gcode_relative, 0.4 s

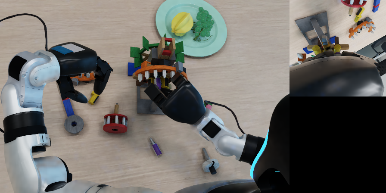R 301 44 128, 63 35 -69, 2 88 47, 13, tips -32 76 131, -33 95 124, -59 42 53. L 256 206 183, -50 -37 -78, 59 -81 0, 20, tips 24 70 118, 25 98 120, 54 44 49. Camera 6 210 728, 41 -20 -89, -6 -98 19

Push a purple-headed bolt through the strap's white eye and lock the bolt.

T1 G91 G1 X7.9 Y1.3 Z0.5 A-2.3 B0.0 C0.2 S0.0
T2 G91 G1 X0.0 Y0.0 Z0.0 A0.0 B0.0 C0.0 S26.1
